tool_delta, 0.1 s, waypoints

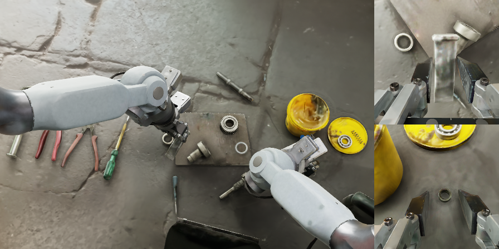R 354 1173 374, 55 76 34, 52 0 -85, 37. L -19 1081 395, 23 97 -1, 84 -20 -51, 28. Camera 1187, 0 93 37, 100 0 0

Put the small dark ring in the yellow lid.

R499501505500499500463 L488487497500498520472
